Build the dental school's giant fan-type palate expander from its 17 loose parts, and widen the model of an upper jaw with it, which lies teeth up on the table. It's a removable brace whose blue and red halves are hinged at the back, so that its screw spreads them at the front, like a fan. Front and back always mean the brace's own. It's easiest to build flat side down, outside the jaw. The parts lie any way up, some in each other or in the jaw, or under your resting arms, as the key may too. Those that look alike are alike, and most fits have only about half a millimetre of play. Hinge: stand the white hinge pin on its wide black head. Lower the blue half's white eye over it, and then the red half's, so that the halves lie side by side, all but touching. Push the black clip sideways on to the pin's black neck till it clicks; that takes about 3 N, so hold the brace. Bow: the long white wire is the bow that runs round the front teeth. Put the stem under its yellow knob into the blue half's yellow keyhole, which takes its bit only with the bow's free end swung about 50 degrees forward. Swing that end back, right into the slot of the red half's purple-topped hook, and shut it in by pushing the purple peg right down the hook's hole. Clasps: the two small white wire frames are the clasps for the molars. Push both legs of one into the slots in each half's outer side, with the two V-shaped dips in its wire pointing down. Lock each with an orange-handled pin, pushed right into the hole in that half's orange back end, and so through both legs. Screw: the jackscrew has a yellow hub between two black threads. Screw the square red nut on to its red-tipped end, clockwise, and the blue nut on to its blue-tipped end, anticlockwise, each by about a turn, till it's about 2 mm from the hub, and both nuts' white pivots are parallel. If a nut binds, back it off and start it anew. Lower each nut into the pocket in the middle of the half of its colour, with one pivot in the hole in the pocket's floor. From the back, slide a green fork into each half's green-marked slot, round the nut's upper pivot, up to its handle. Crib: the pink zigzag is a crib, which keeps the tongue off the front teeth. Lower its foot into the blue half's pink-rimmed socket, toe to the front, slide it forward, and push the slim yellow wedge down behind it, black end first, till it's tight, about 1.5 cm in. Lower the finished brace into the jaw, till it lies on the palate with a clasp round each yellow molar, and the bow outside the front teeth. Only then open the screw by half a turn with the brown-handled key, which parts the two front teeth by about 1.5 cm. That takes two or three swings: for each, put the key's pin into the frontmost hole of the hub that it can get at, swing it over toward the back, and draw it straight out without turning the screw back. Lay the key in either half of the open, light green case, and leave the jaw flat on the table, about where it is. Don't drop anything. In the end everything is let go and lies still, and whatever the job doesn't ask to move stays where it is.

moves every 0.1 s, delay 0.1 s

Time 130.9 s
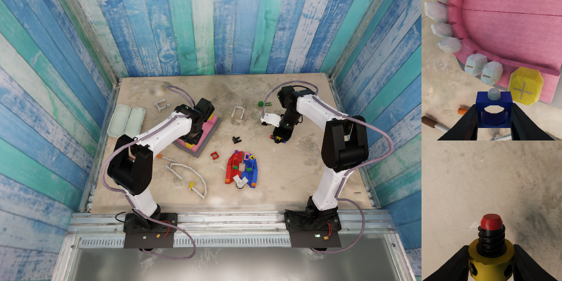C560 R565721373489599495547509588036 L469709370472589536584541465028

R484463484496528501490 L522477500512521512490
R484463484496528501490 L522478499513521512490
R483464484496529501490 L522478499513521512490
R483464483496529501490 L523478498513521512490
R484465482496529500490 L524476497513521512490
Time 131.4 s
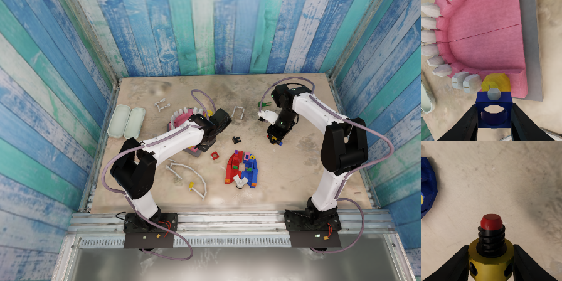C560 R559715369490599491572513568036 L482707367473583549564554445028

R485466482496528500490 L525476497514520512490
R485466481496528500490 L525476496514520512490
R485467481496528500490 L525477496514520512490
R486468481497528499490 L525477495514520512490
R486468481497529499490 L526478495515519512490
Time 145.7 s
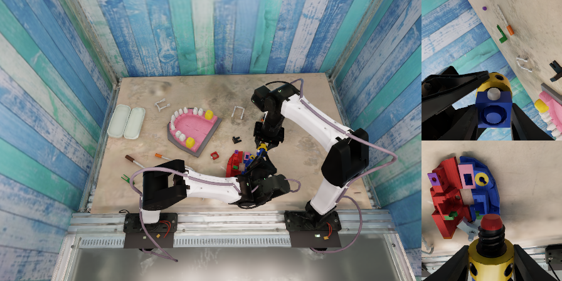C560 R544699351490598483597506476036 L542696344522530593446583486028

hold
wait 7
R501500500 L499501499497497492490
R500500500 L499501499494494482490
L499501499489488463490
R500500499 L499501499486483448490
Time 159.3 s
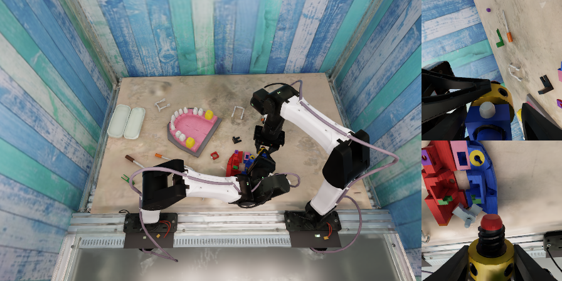C560 R543697344490597477597504476036 L542697344523533592465591476048

R501507522508500499490 L498497501
R500507520508500499490 L499497501
R499506519507500500490 L499497501
R499506518506500500490 L499497501
R499505514505500500490 L499498501
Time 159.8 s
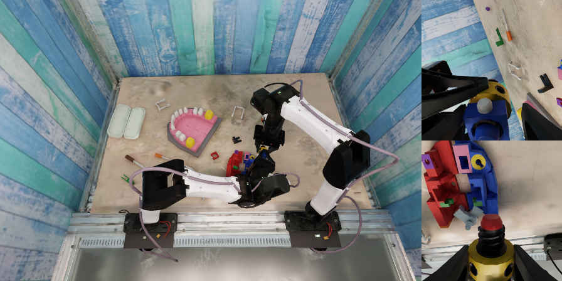C560 R543698347490598480597505476036 L542696344522532592465591477048

R500506513503499500490
R500506512
R501506509
R500505509 L502499499
R500504509 L502499499
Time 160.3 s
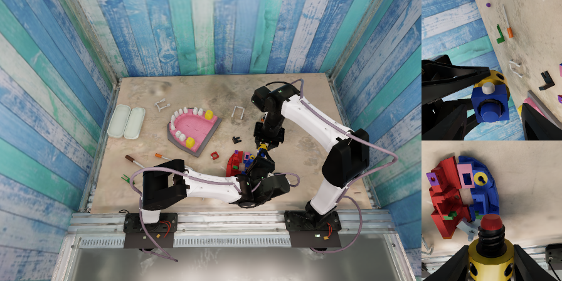C560 R544700351490598483597505475036 L541696345520531593465591477048

R499503509 L502499499
R499501510 L502498499
R498500509 L502498499
R498500507 L501498500
R498500505 L501498500
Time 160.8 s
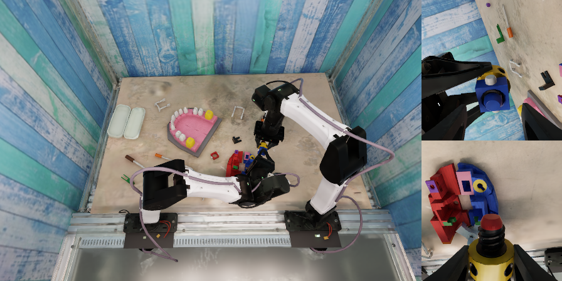C560 R545701353490598483597505475036 L541697345520531593465591477048

R498499504 L501498500
R498499503 L501498500
R498499503 L501499500
R498499503
R498500502
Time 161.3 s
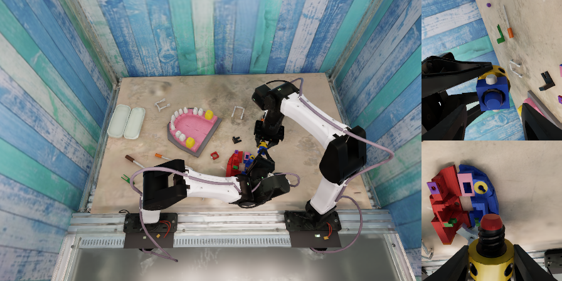C560 R544701354490598483597506476036 L541696345521531593465591477048

hold
hold
hold
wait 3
R499499499 L501499500498498493500
R498498500 L500499500496496487500
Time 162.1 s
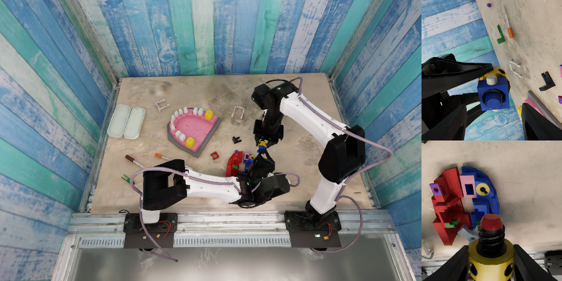C560 R544701354490598483597506477036 L541696345521531593467591477048

R498497496 L500499500497497488500
R498497492 L500499500498498492500
R499498490 L501499499498499495500
R499497488
R499496486
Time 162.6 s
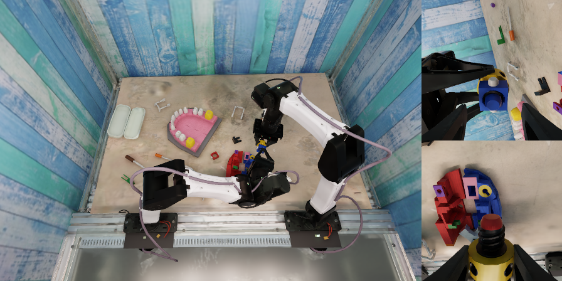C560 R544700355490598484597506477036 L542696345521531593477594474048

R499496484
R499495483
R500495482
R501495483
R502494484
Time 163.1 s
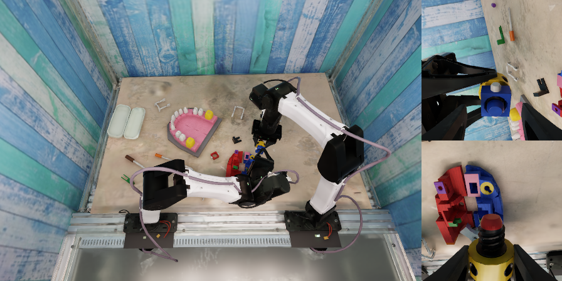C560 R542701353490598483597506477036 L542696345521531593479594474048

R503493486 L500500500500501501492
R503493486 L500500500500501501492
R503493486 L500499500500501501484
R503493486 L501499499500501501484
R502494488 L500499500500501501484
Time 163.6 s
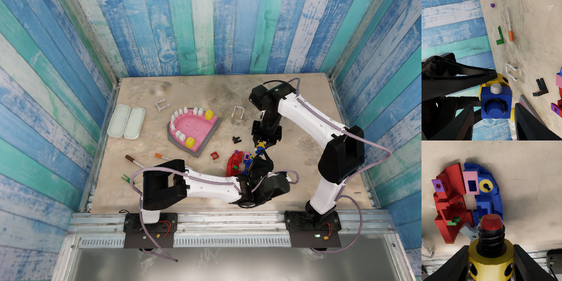C560 R543700352490598484597506477036 L542697345521531593478594473028

R502497492 L500499500500500501484
R501500494 L499499501500500501486
R500499495 L498501501500500501489
R500499495 L498501501500500501489
R500499496 L498501501500500501494
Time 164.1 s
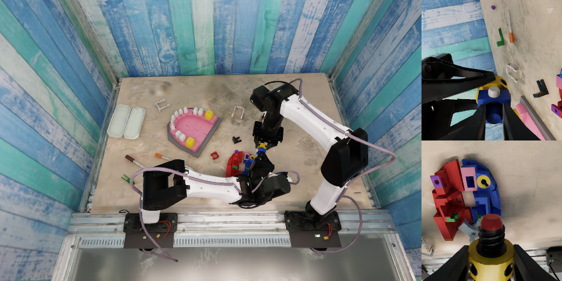C560 R543699351490598485597506476036 L542696344522531592478594473015

R500499496 L498501501500500501494
R500499496 L498501501500500501494
R500499496 L498501501
R500499496 L498501501
R500499496 L498501501
R500499496 L498501501
R500500496 L498501501
R500500496 L498501501
R500500496 L498502501
R500500497 L498502501
R500500497 L499502501
